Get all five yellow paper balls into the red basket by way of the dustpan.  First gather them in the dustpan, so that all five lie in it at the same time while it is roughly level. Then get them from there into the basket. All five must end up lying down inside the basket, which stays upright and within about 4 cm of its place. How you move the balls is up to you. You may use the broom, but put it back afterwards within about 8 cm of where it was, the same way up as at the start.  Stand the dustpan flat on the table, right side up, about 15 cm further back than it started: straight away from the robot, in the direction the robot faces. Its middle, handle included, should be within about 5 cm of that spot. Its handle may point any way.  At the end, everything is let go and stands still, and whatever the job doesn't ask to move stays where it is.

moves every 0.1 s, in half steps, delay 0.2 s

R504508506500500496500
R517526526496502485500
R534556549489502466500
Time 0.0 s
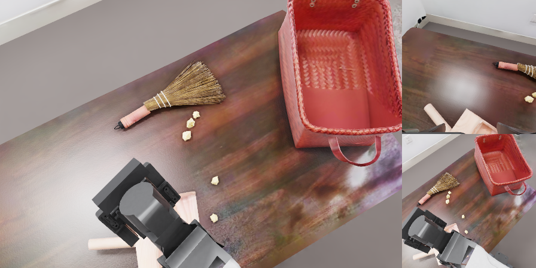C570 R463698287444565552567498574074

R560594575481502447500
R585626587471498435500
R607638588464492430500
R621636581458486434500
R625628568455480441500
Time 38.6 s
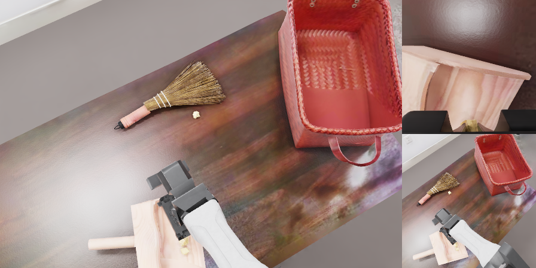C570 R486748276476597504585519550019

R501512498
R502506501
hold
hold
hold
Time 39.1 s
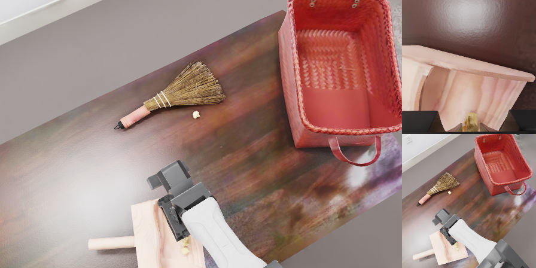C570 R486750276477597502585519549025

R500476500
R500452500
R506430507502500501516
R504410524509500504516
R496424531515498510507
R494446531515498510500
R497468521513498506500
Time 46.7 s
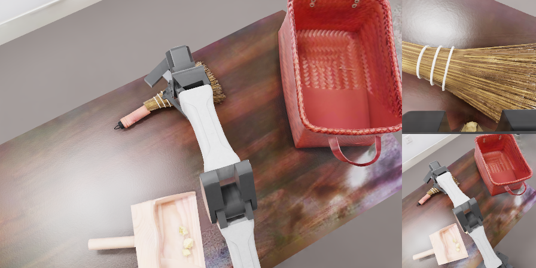C570 R492752355490596525568488572017

R501500498500500500495
R503456493501500498508
R506410487
R504412495
R496430522514500504500
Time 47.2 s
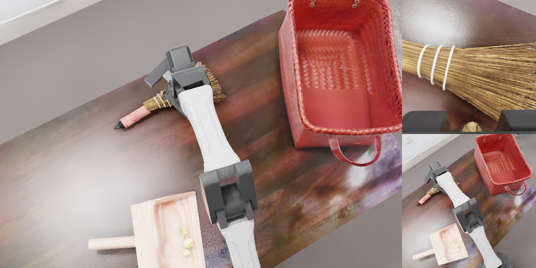C570 R492751352491597522568490573016

R498466514508500502500
R498484508
R499494506
R500492504
R500490504
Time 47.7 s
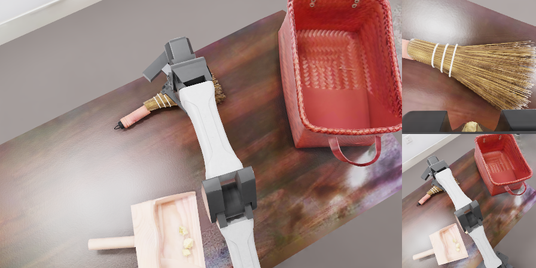C570 R492742353491597524568488573016

R500490504
R501494503
R501494503
hold
hold
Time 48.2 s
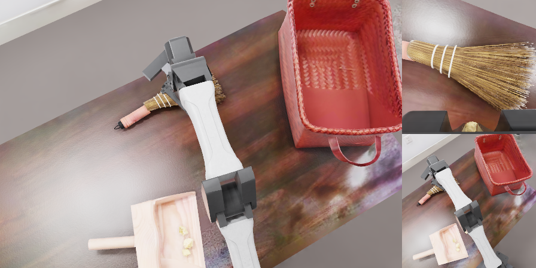C570 R492741353491596525568488572016

R501504498
R501504498
R501504498
R501504498
R501504498
R499504497
R499504497
R498504468497504501500
R496502438496508500500
R498482411493512501500
R489446439505512504500
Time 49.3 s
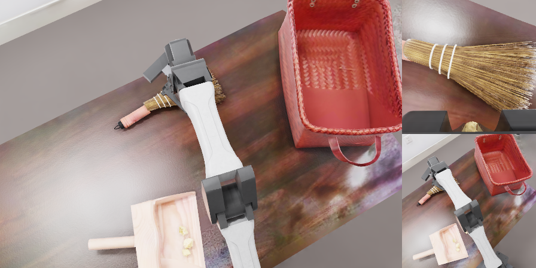C570 R493746351492597522568489572016

R479430446512514508500
R480438440512516508500
R484452417504518506500
R485460438504516506500
R484462440504516506500
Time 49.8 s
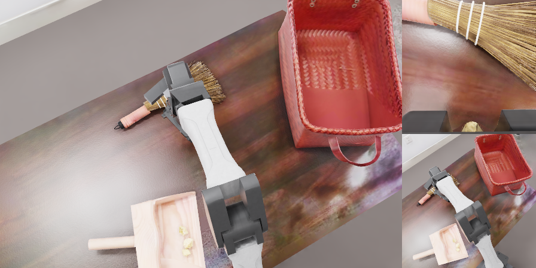C570 R493745335494598518572492569016

R485462433505516504500
R486460418502518505500
R482460440506516505500
R483462443506516507500
R484466435506518507500
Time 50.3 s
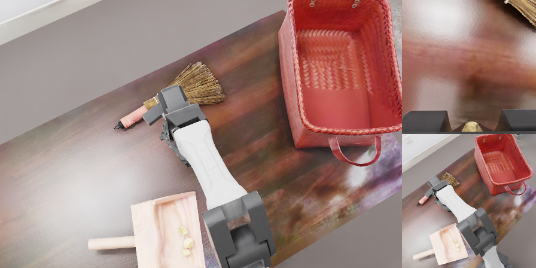C570 R492744319496599513577495564016

R486468418502518505500
R484468440506516507500
R482468440506516507500
R485472433504518506500
R484474417502520505500
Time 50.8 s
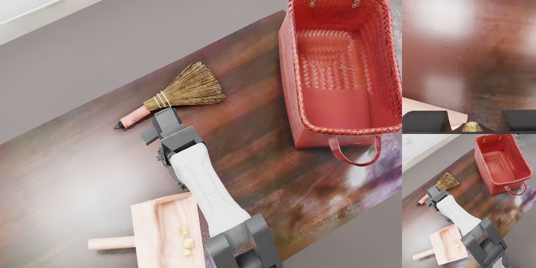C570 R491743305497599511581496558016

R484474440504516506500
R483482448506516507500
R484490446504516506500
R480508444502514505500
R473520454504512506500
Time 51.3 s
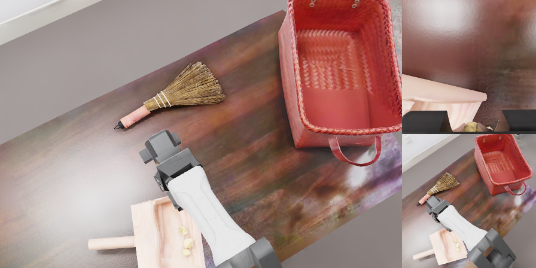C570 R489742291498600509585497553016

R472528469506510507500
R476530480504510506500
R483512490505508504500
R489500495503506504500
R493496497503504504500
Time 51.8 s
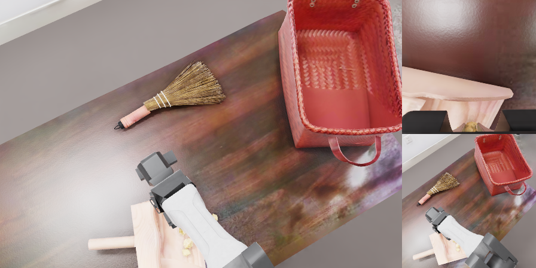C570 R486750284497600509587498550016

R493496497
R493496497503504504514
R493494497503504504509
R494492499
R496492500
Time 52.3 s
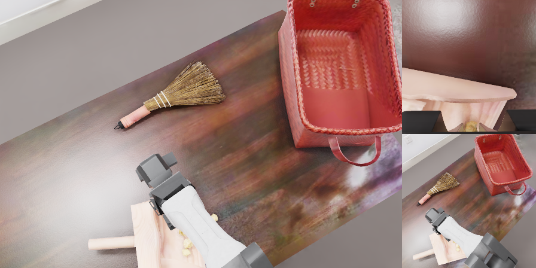C570 R485750284497599510587498549026

R497492501
R497492501
R497494501
hold
R500476500
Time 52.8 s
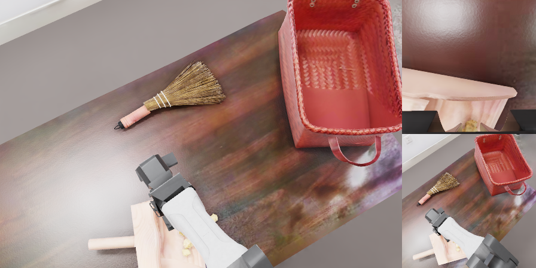C570 R485750283496599511588499547025

R500452500
R504430506502500501515
R502416519505500504515
R499436526508500506507
R497464521506498505500
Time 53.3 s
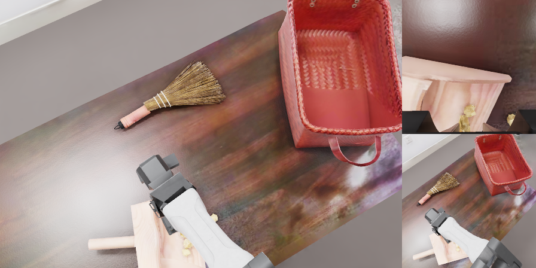C570 R486744281498600508588498547038

R499484515
R502490514
R502490514
R502490514
R500492513
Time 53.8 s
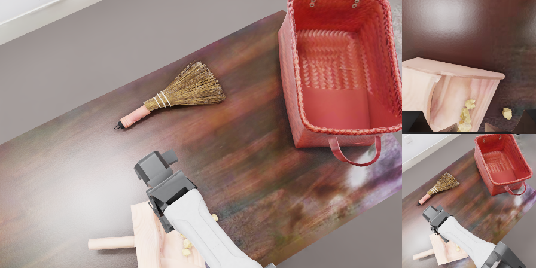C570 R486739282496599511588499548040

R499496506
hold
hold
hold
hold
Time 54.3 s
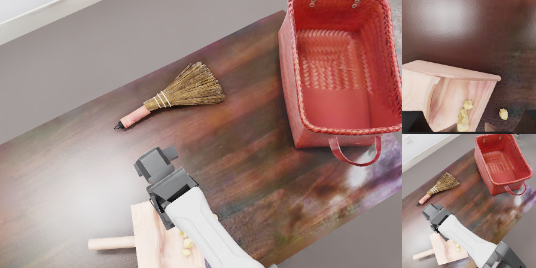C570 R486737284495599512588499548040

hold
hold
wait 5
R521504503497486496500
R542506504494470493500
R557510507493458492500
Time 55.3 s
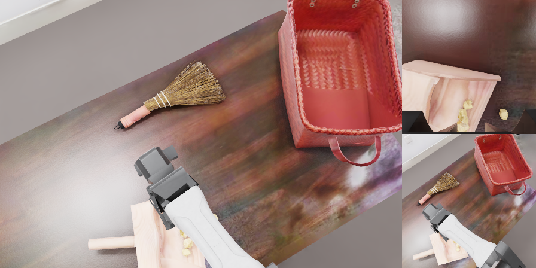C570 R486737284496599511587498549040

R558512503491452491500
R543512498492460494500
R537514493491462496500
R534516489491466496500
R535518486489468495500
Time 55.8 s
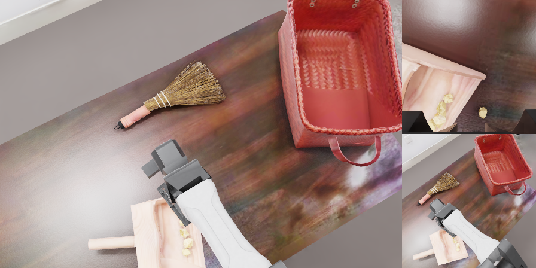C570 R495737287498600509576496565040

R535518483489472495500
R528518482489478495500
R524516482491480496500
R524516482491482496500
R526518483491482496500
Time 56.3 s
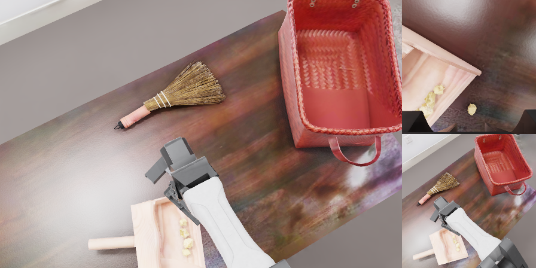C570 R500738288499600506565496576040

R526518483491484496500
R517516482491488496500
R514514480493492497500
R509514480493494497500
R509514480492496498500
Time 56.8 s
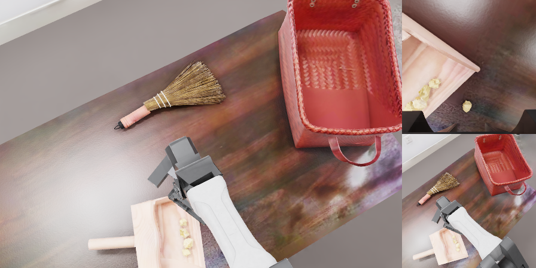C570 R503738289500600505558497581040

R509514482492498498500
R509514482492498498500
R505512485
R502508490
R500504496
